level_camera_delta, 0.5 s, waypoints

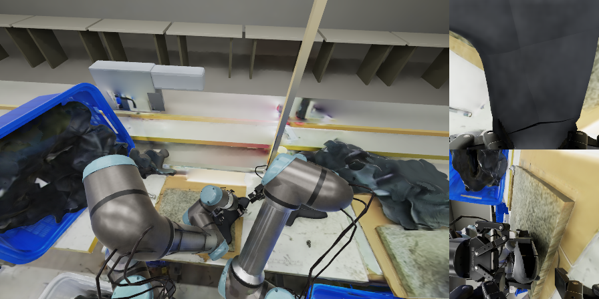R 155 894 483, -84 28 -47, 24 96 13, 64. L 106 911 457, 48 83 28, -52 1 85, 67. Camera 986, 2 73 68, 100 -2 0

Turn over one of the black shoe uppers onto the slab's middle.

R483505493500500500501 L500500500500500500461
